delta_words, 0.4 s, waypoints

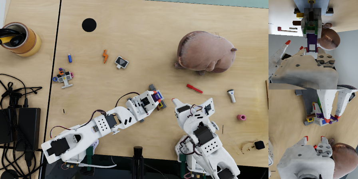R 128 569 13, -17 91 37, -29 -41 87, 31. L 62 566 45, 84 33 43, -46 2 89, 21. Camera 669, 0 99 12, 100 0 0

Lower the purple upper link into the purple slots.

R right 0 tipaway 0 open 1 L right 14 up 4 away 2 tipnear 9 ccw 1 tipleft 16 open 11
